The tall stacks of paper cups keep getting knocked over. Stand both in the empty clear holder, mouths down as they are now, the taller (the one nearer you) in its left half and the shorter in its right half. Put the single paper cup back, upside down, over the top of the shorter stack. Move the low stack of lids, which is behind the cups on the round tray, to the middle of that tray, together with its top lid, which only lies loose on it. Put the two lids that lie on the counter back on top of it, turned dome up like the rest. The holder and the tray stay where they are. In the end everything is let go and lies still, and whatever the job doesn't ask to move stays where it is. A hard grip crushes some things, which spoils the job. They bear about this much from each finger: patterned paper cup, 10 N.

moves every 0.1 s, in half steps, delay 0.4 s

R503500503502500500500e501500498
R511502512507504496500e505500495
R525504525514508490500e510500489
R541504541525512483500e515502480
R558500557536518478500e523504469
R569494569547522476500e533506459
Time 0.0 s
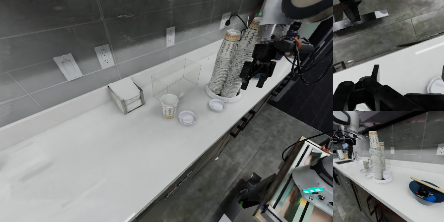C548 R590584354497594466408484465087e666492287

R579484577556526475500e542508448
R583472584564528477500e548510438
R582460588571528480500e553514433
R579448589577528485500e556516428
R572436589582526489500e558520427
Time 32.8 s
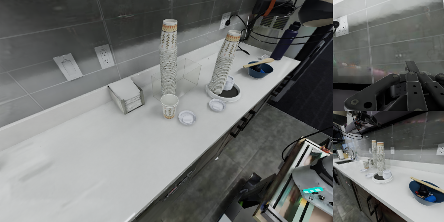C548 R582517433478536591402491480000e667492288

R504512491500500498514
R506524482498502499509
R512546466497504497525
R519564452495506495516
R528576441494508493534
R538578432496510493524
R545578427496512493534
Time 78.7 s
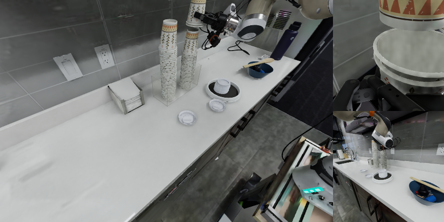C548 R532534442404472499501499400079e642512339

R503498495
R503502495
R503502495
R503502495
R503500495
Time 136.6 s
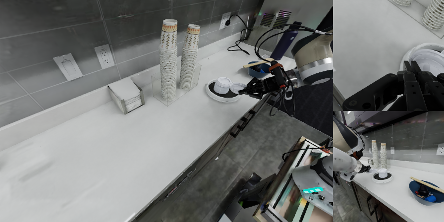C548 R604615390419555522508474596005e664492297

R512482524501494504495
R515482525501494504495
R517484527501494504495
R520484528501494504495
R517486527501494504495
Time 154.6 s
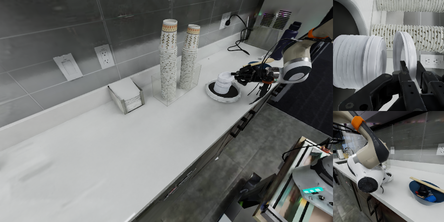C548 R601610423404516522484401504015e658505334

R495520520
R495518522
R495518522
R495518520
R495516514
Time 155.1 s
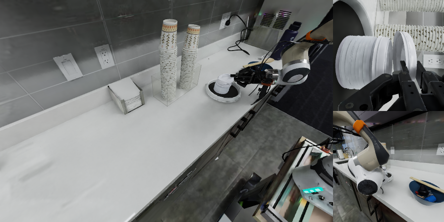C548 R601612423404517523484401504015e657506335

R498510509
R501504504
R504498501
R504496499
R501496498
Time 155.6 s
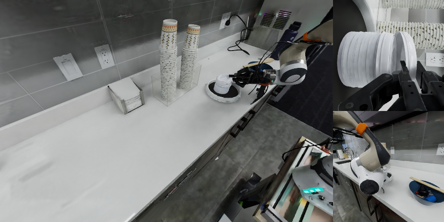C548 R600615425404518524483402505015e657507337

R499496496
R499496496
R499496496
R499496496
R501496496
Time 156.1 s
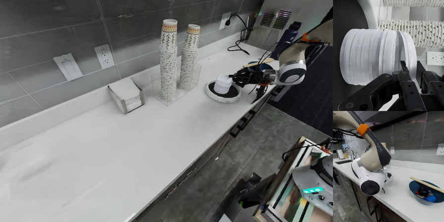C548 R600615426405518524483402505015e657508338

R501496496
R501496496500500500505
R501496496500500500505
R501496496500500500505
R501498496
R501498496
R501500496
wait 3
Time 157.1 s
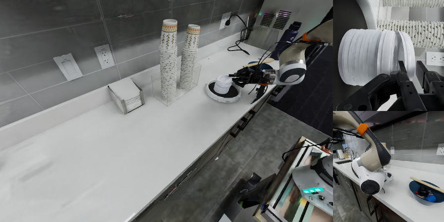C548 R600615426405518524483402504020e657508337

hold
R508500500
R516500498
R523500494
R529500493
R540490486499498494500
R549480481498496490500
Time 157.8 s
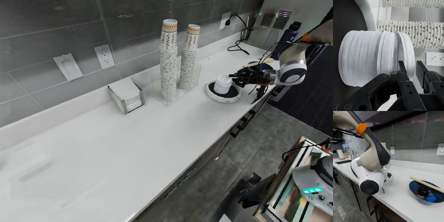C548 R600615425405518524483402505020e657507337

R537460484494496477500
R522444488489498466500
R490440494487498456500
R464440495484498453500
R437458497483498451486
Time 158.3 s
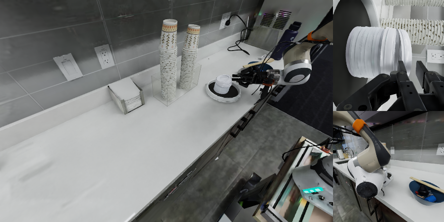C548 R606614425405521525480402505020e658506334

R424476501483500449486
R418492509483500449489
R418500517483500449500
R420506525483500449493
R425512529483502449493
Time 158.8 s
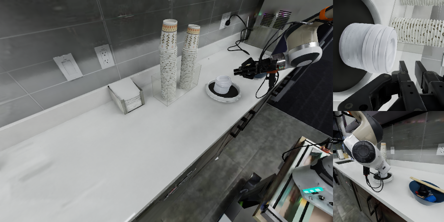C548 R604605425415547523454412510012e658498320

R429518530483502451495
R432528534483504451500
R437538535483504449500
R441546538483504449500
R443550537484504446500
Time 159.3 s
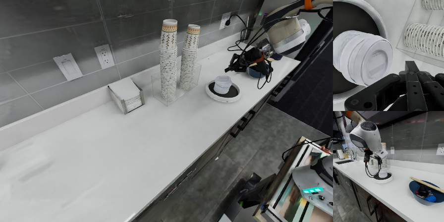C548 R590603425435574517428433516000e653497315

R447552536482504447500
R458560531481504451500
R468564529482504455500
R486568526487504466500
R500566523490504478500
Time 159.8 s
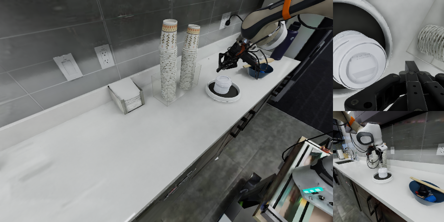C548 R579605428461591511411459520000e646500320

R506560517492504484500
R511546512493502487500
R511538510493502489500
R508534506494502491500
R508536506496502491500
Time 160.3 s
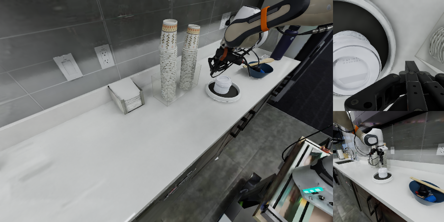C548 R573613430478597507405477523000e638505327

R508540506496502493500
R508542506496502493500
R506538509496502493500
R506532509496502493500
R504528509499502494500
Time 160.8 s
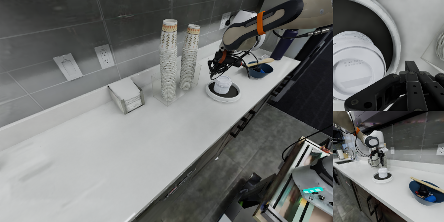C548 R574617430480598506405479523000e637507329

R505524511499502494500
R504522509499502494500
R504524509497502495500
R504522509499502494500
R502516508
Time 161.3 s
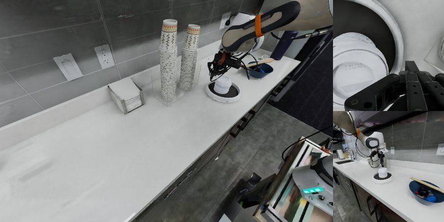C548 R575619430481598505405480523000e636507329

R500506506
R497500503
R498494499
R499494496
R501496496
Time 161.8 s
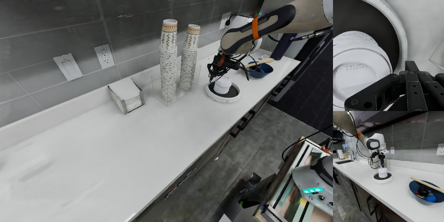C548 R576622431483598505405482524000e635509331

R502498493
R502498493
R502498493
R502498493
R503498495
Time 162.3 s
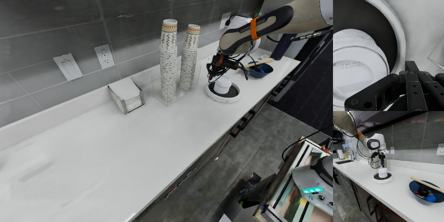C548 R575622432483598505405482524000e634509331

R503498495
R501496498
R501496498
R515496500
R529496501
R540498502
R546498501
R540496494
R534494489
R529492484499494502500
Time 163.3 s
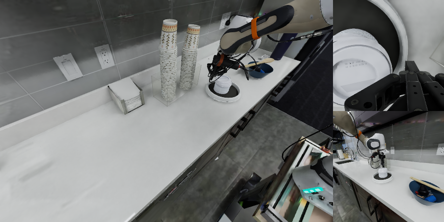C548 R577622432484599505405483525000e635509331

R527492483500494502500
R521494484500494502500
R515498488
R506476492
R499456496
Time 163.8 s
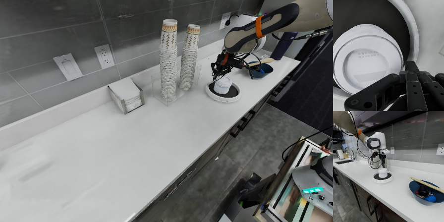C548 R582621432484599504405483527000e637508330

R492418500500496502514
R484388504500496502506
R485390506500498502522
R489404505500498502513
R492430502500500500532
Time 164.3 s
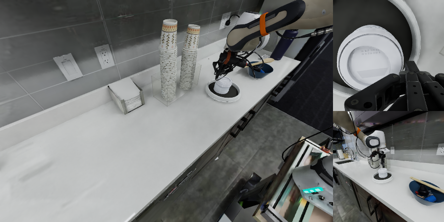C548 R584618431484599504405483525001e639506328

R497450503500500500523
R497466503500500500522
R495474503500500500513
R497484503500500500506
R497492503
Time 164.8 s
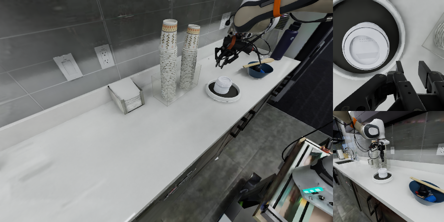C548 R582599432483598504405483524032e642503324

R497498503
R497500503
R497500503
R497500503
R497500503
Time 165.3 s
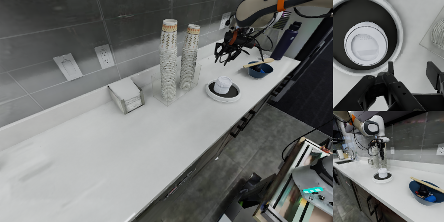C548 R582595432483599504405483524050e643502323

R497500503
R497502503
R497502503
R499502502
R499502502
R499504502
R499504502
R499504502
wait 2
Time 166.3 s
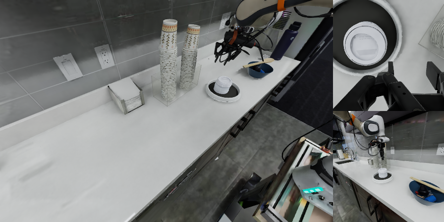C548 R582595432483598504405483524050e643502323

hold
hold
hold
hold
hold
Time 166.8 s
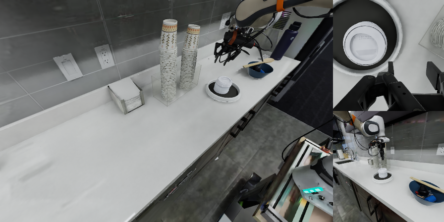C548 R582595432483599504405483524050e643502324

hold
hold
hold
hold
hold
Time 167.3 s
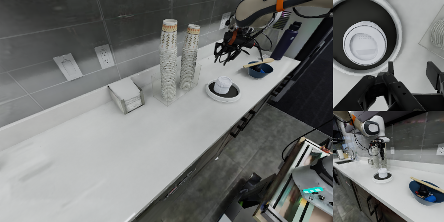C548 R582595432483599504405483524050e643502324

done
